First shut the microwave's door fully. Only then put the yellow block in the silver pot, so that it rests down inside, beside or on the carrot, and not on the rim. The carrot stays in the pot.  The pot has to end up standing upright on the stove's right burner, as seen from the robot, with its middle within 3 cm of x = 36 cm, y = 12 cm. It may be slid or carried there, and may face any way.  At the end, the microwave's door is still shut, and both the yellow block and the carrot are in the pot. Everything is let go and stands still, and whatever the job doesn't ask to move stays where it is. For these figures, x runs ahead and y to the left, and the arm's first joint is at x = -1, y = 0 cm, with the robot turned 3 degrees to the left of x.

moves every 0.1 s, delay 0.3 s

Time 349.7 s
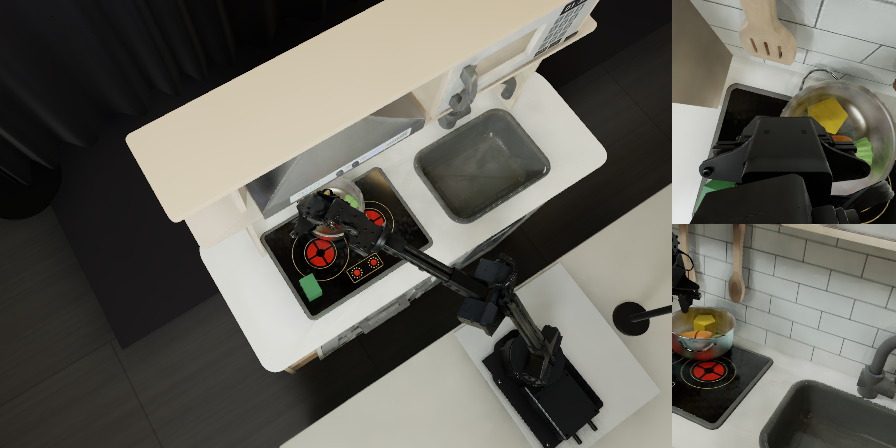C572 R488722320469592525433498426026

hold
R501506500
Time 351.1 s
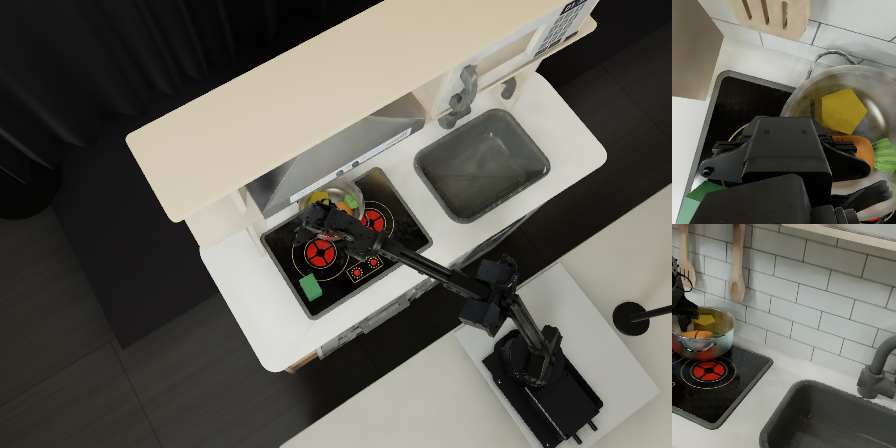C572 R488732319472593524434499425026

hold
hold
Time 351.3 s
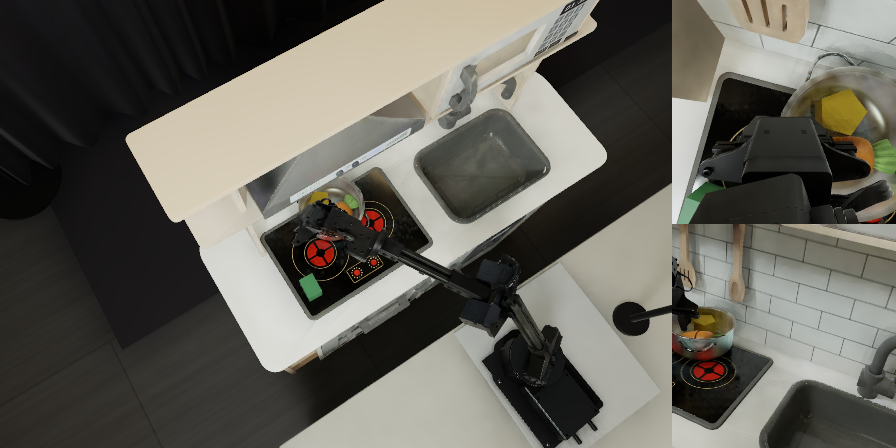C572 R488732319471593524434499425026

hold
R500500500500500500474
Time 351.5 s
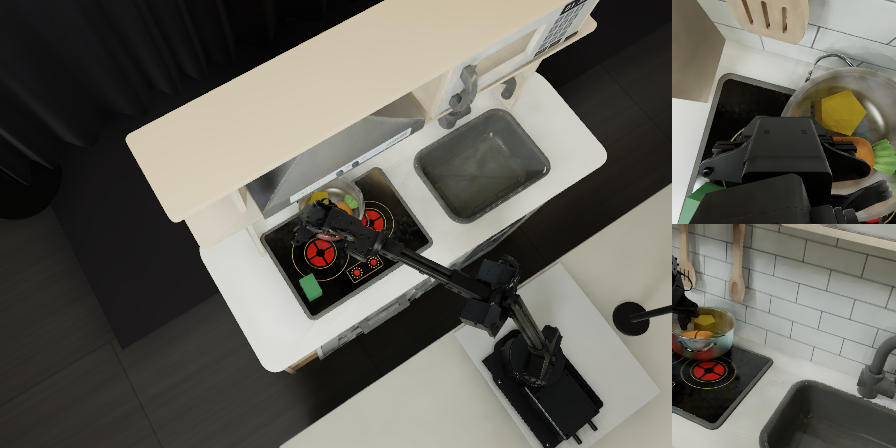C572 R488731319470592524434498425026

R500500500500501500474
R500500500500500500488
R500500500500499500492
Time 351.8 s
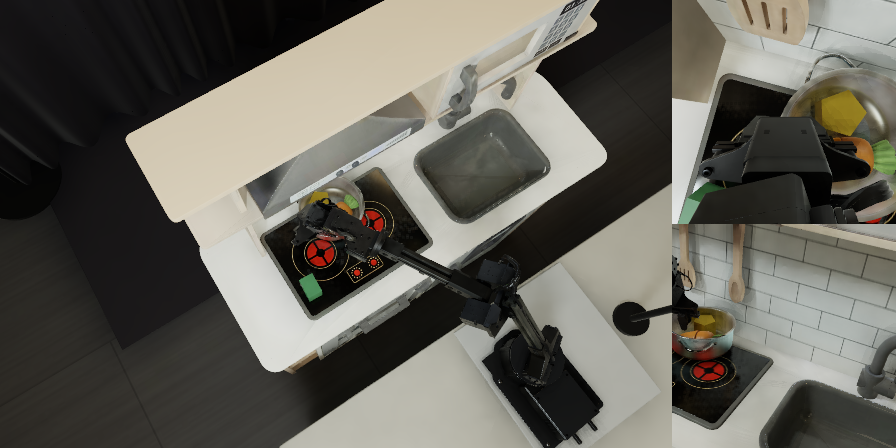C572 R488731319470592524434498425019

R500500501500500500492
R500500500500500500492
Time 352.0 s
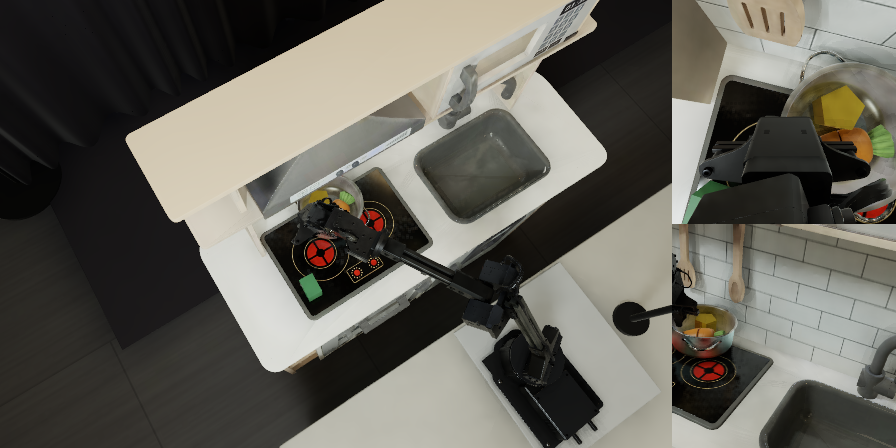C572 R488730319469592525433498426009

R507490499505503495492
R514478498510505491492
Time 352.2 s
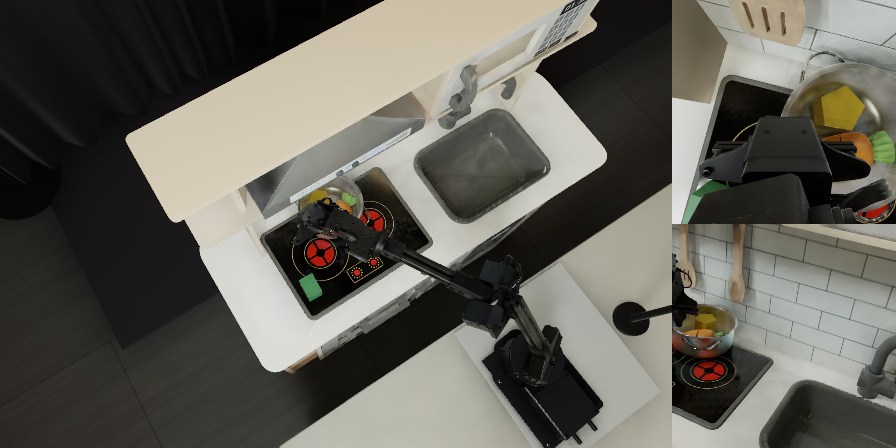C572 R488730319469592525433498426009

R531483494507504492492
R541490489502502498493
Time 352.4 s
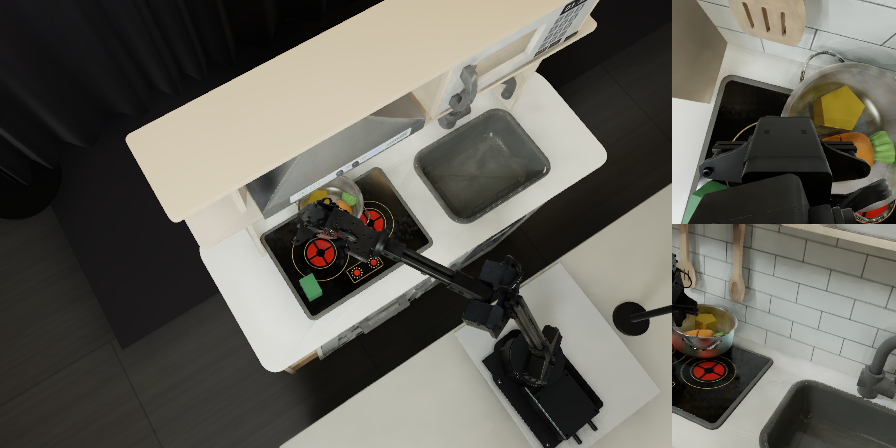C572 R488730319470592526433499426009

R540489489
R536490494502501503493
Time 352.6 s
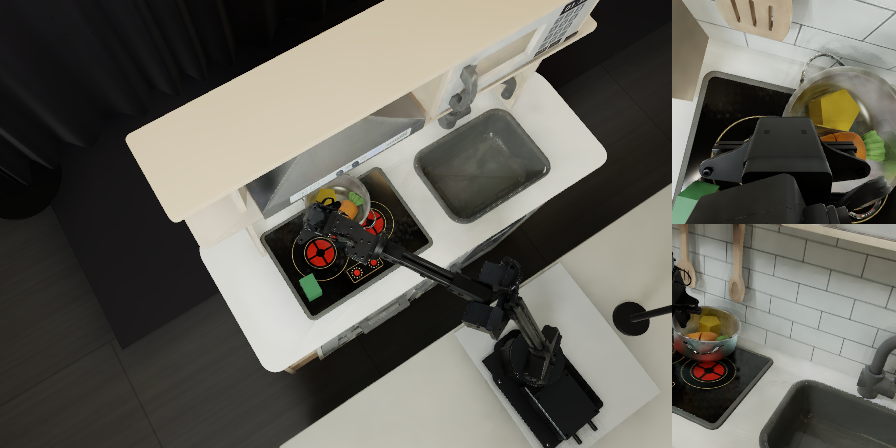C572 R493730320480593532430509429008

R526496497502500502493
R519500500502501502493
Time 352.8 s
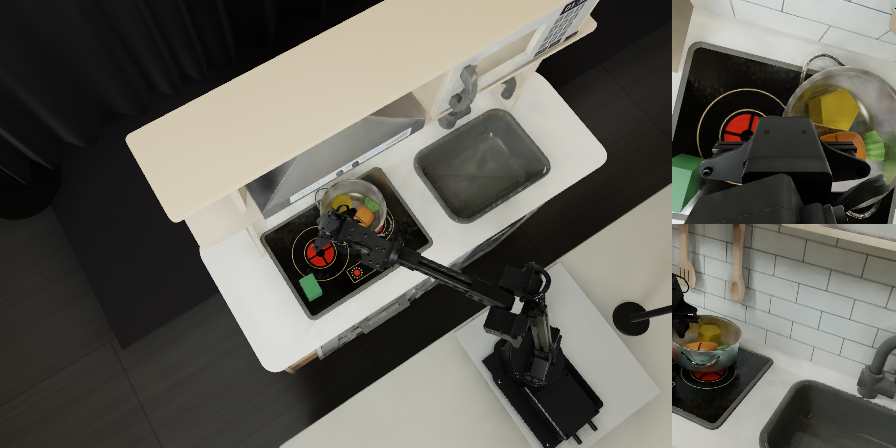C572 R500730317482593531431511429008

R512505502
R510506502
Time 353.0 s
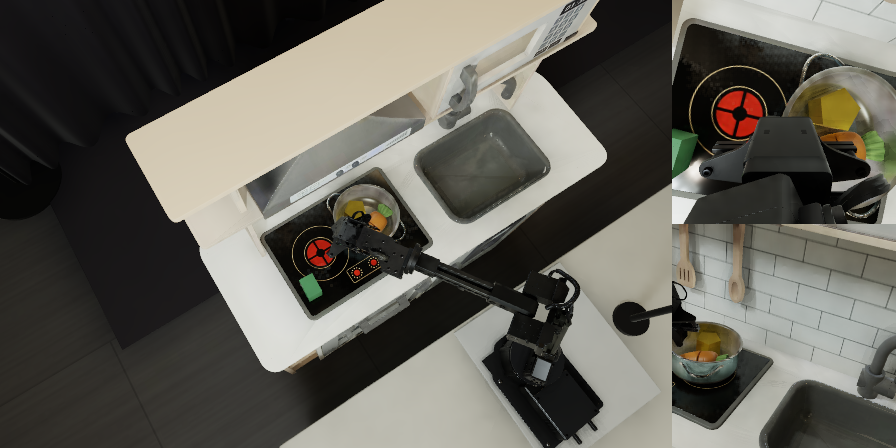C572 R506730314481593532431510428008

R507506501
R505503502
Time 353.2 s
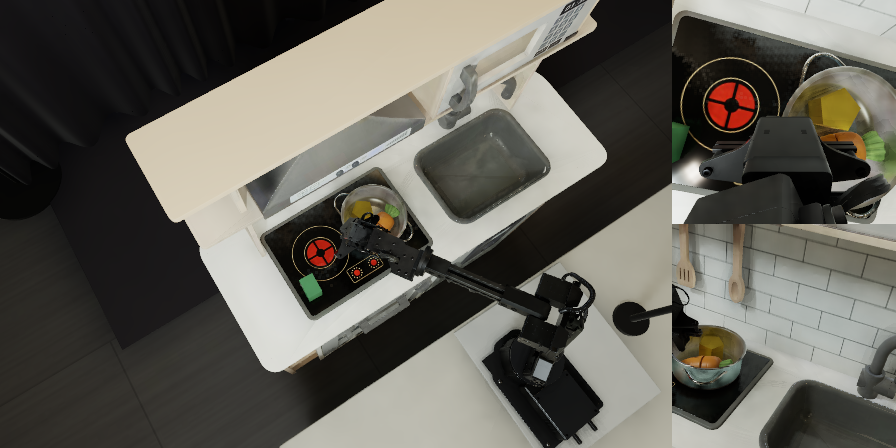C572 R508730314478592533431510428008

R504502503
R504502503
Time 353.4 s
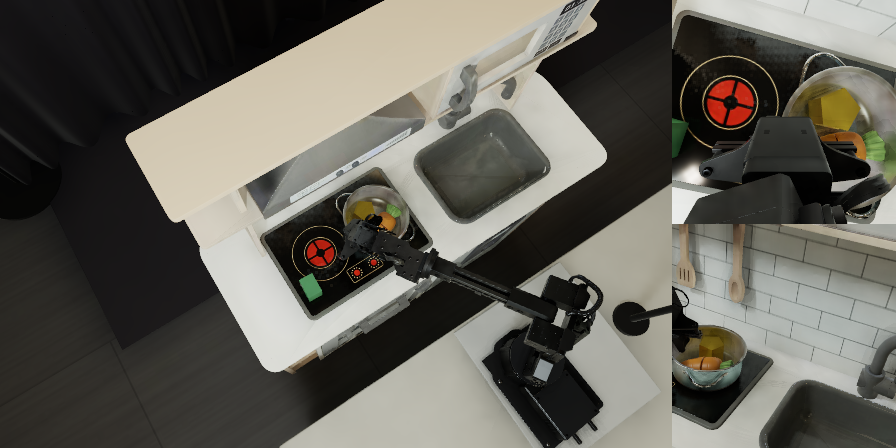C572 R509730314477591534432510427008

R504502503
R504502503
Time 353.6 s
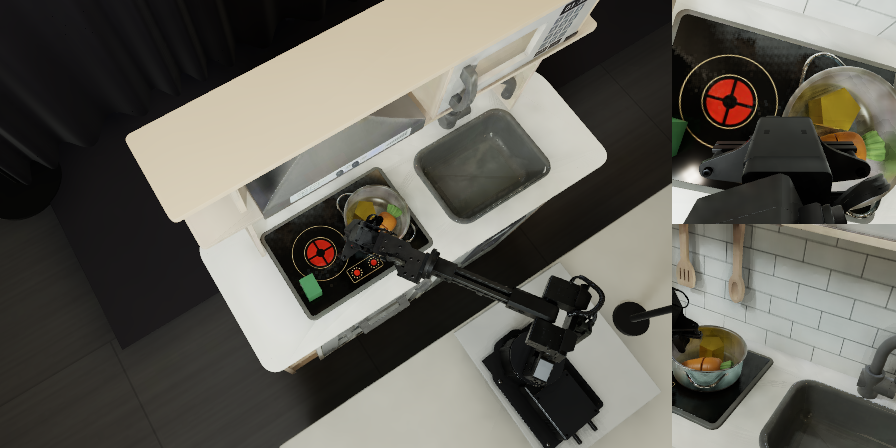C572 R509730314476591534432510427008

R503502502
R503502502
R502501501
hold
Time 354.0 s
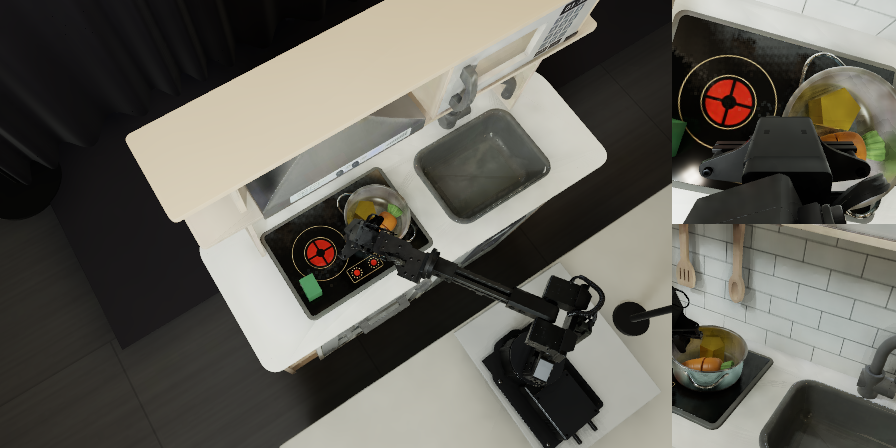C572 R509730314477591535431510428008

hold
hold
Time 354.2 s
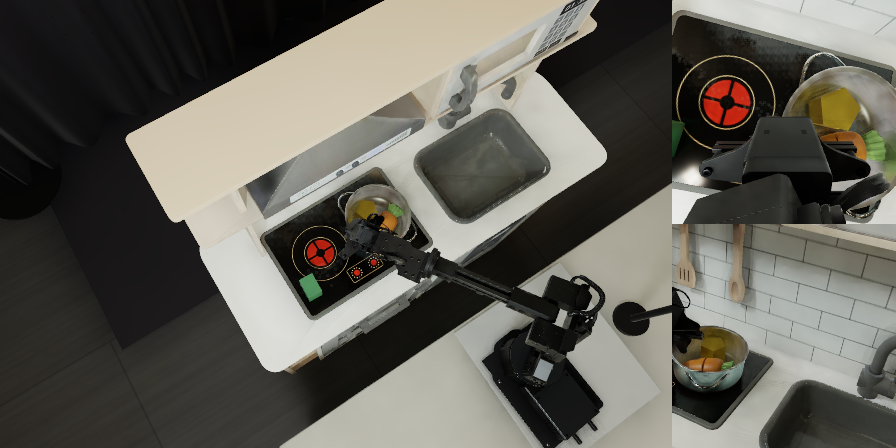C572 R510730315477591535431510428008

R500501499500500500518
R500500500500500500518
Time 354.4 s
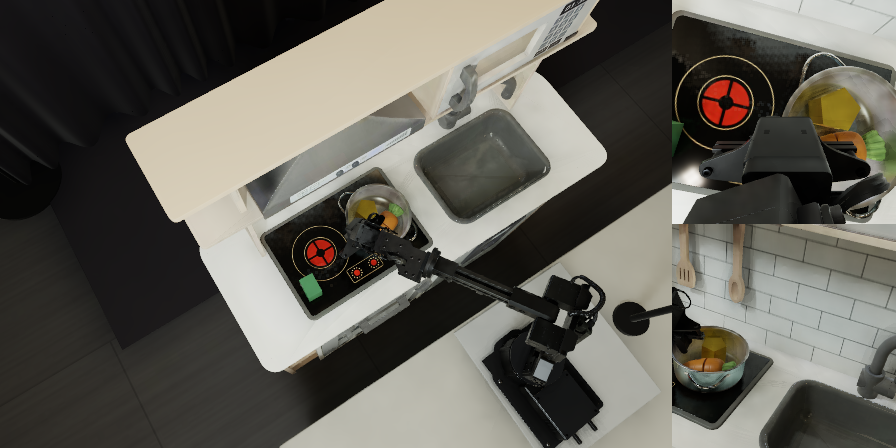C572 R510730315477591535431510428008

R500499500500500500514
R498497499
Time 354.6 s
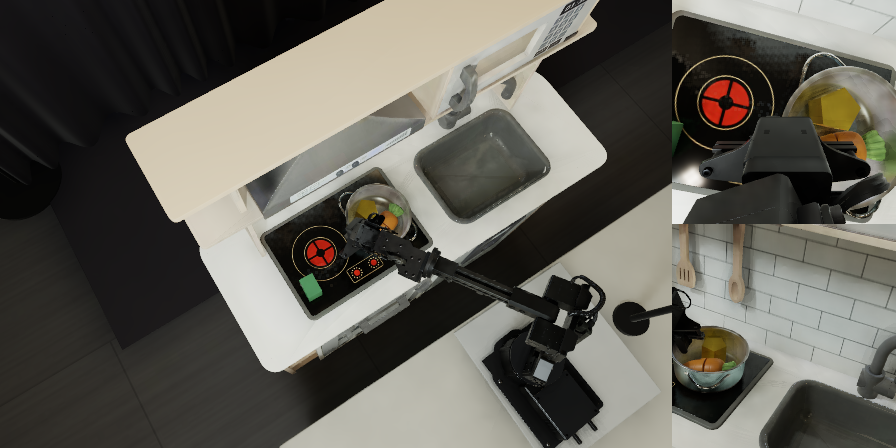C572 R510730315477591535430510429009

R497482498
R498467498
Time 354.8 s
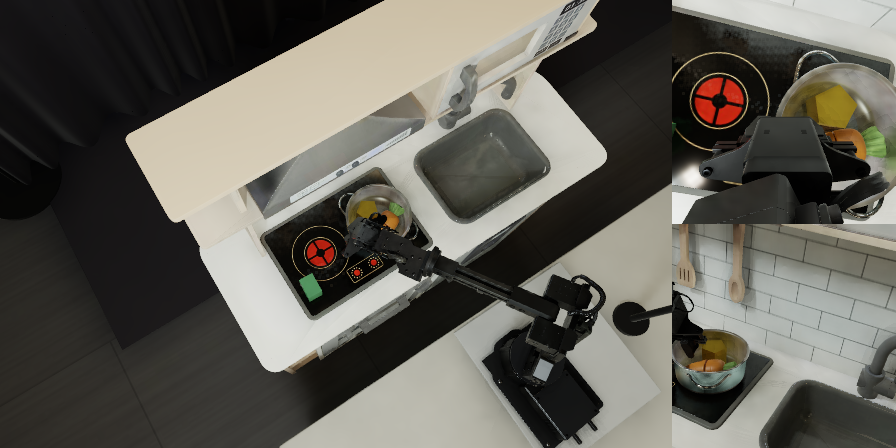C572 R511731315479591534429510430024

R512463490501499500509
R524467481500499500509
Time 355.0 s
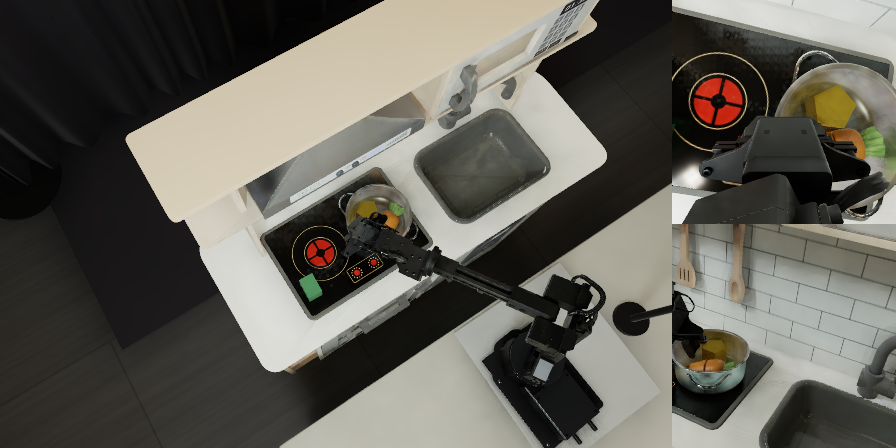C572 R511730316479592534429510430024

R535469474500499501518
R540474470501499502514
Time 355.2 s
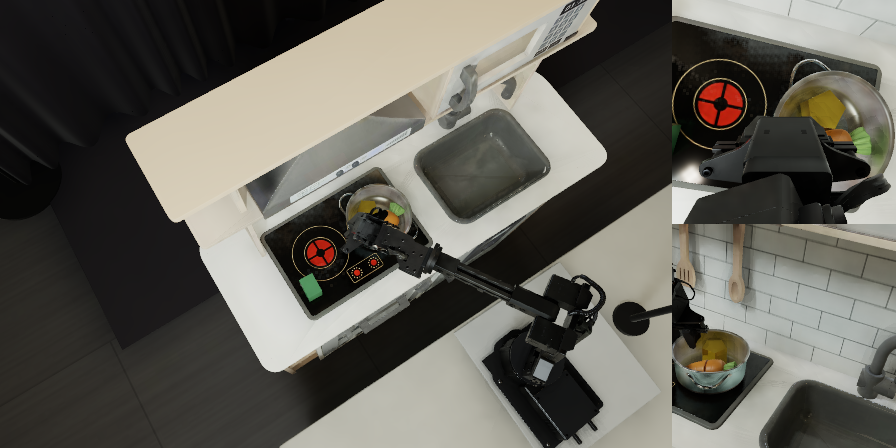C572 R512725316480592535429511430026

R531481474500498501512
R520484481500498502505
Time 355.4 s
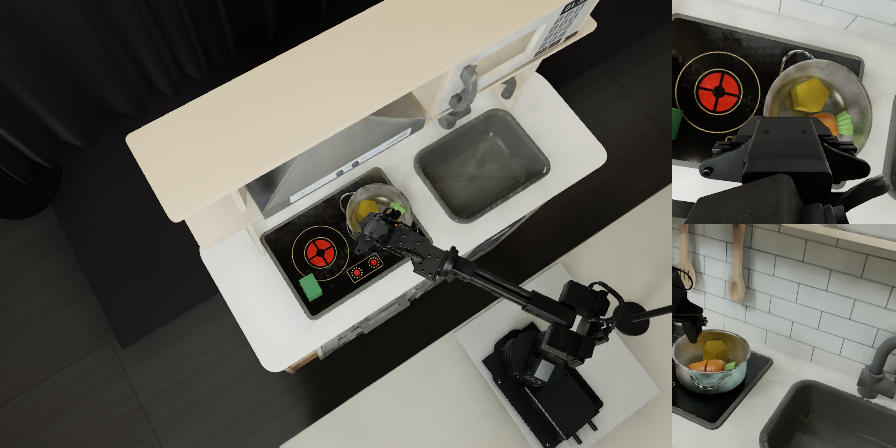C572 R518719313481592535429511431036

R509492489
R503496493
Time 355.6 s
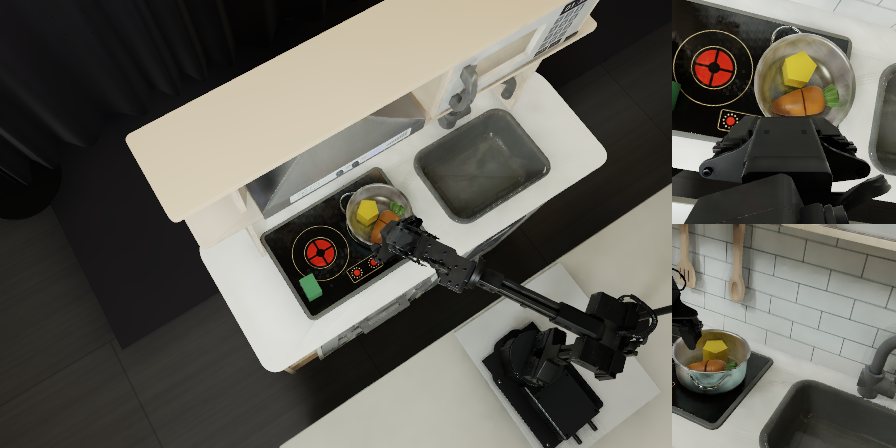C572 R525716308480591535429511431047

R499498495
R499500495
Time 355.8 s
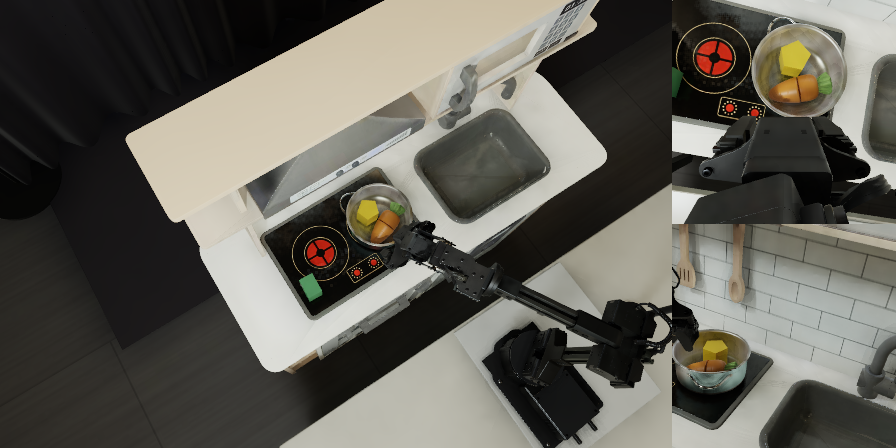C572 R529713306479591536429511431050

R499499495
R499499495
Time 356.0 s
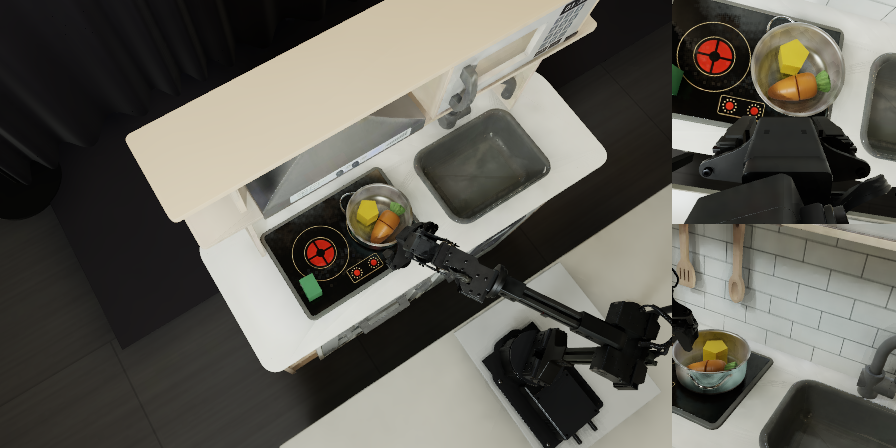C572 R529713306479591536429511431050

R500500497
R500499498
hold
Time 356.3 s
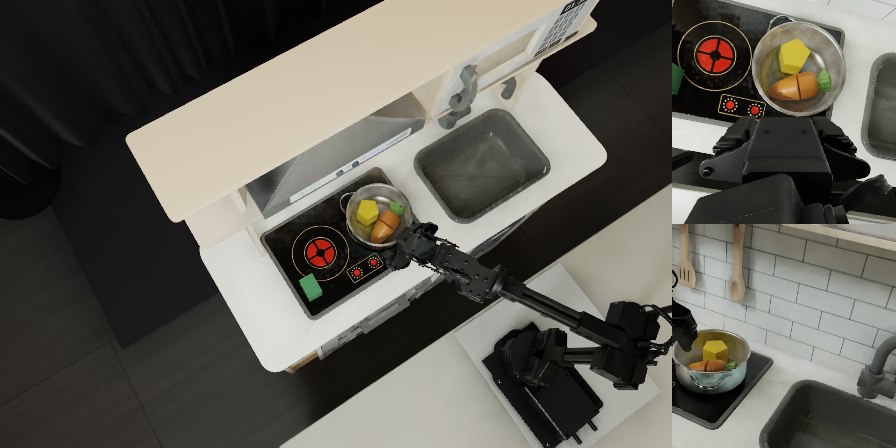C572 R529713305479591536429511430050

hold
hold
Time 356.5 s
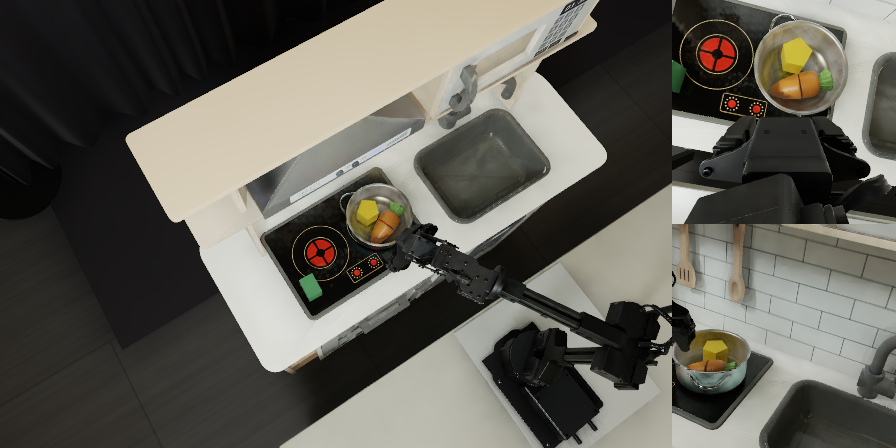C572 R529713305479591535429511430050

hold
hold
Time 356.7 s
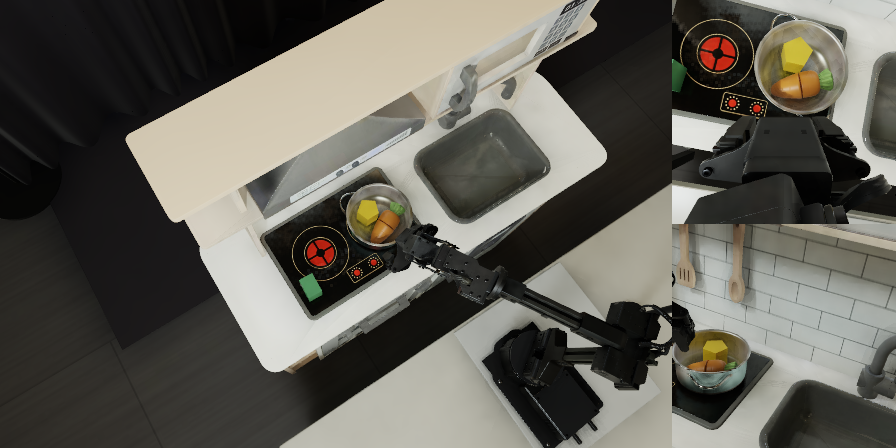C572 R529713305479591535429511430050

hold
hold
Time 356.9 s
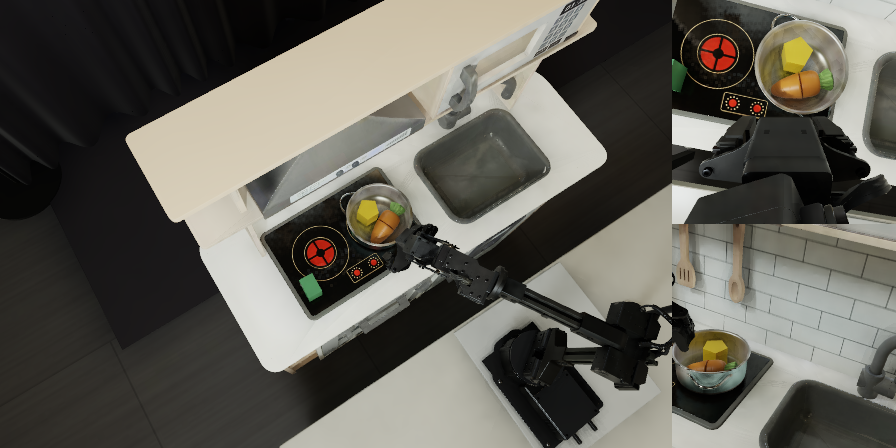C572 R529713305479591535429510430050

hold
hold
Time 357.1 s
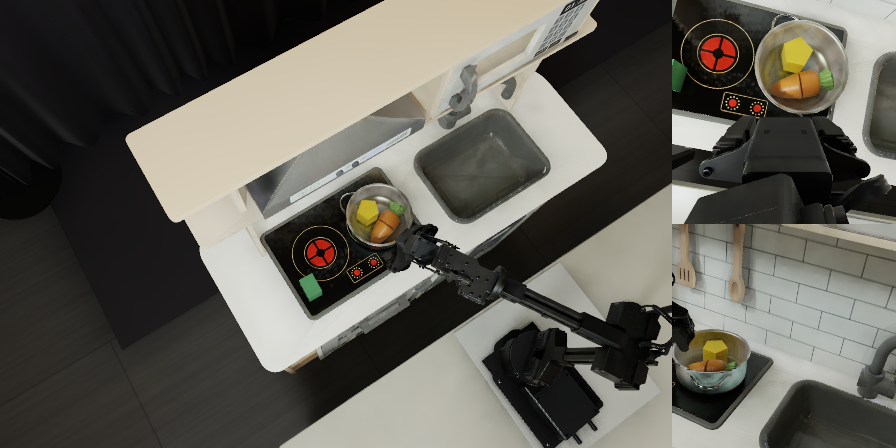C572 R529713305479591535429510430050

hold
hold
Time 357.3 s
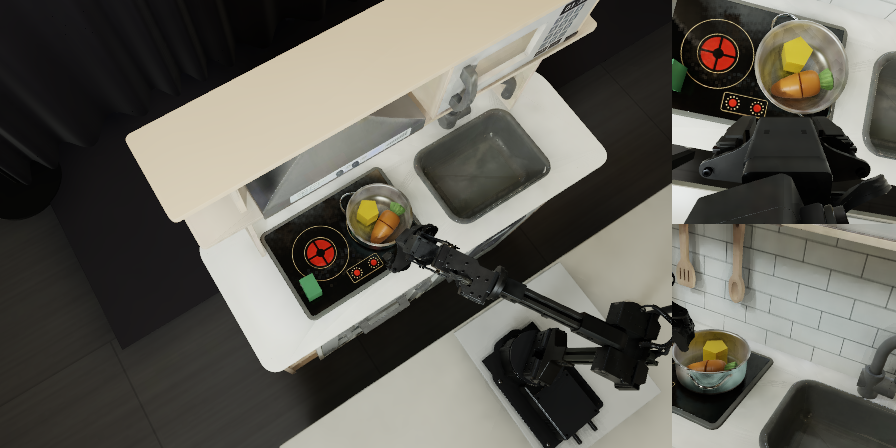C572 R529713305479591535429510430050

hold
hold
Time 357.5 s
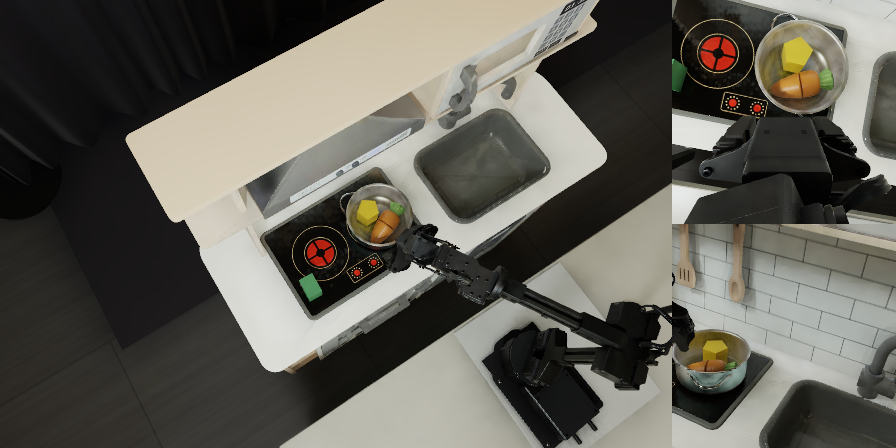C572 R529713305479591535429510430050

hold
hold
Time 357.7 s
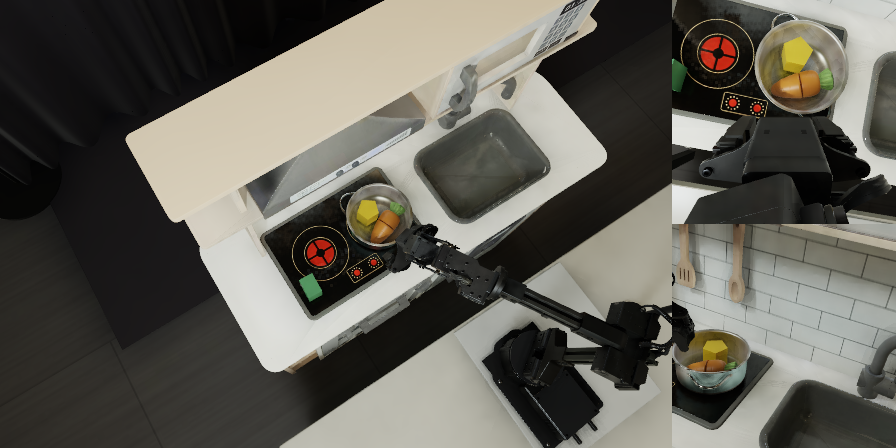C572 R529713305479591535429510430050

done
